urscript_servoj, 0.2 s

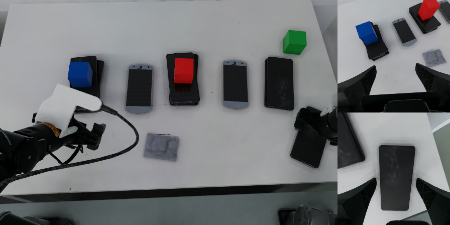R joints -18 88 -36 -6 36 12, 226 -379 22, 12 -7 -99, -46 -89 1, 92. L joints -22 57 -29 -7 29 6, 230 196 118, 52 -21 -83, -38 -93 0, 93. Camera -13 11 728, 40 -2 -92, -2 -100 1
servoj([-0.3147, 1.5361, -0.6252, -0.1060, 0.6337, 0.2177]) # right
rq_move(4) # right
servoj([-0.3884, 1.0032, -0.5042, -0.1191, 0.5145, 0.1018]) # left
rq_move(3) # left

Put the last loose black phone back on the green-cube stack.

servoj([-0.3136, 1.5494, -0.6073, -0.1041, 0.5983, 0.2306]) # right
rq_move(1) # right
rq_move(0) # left
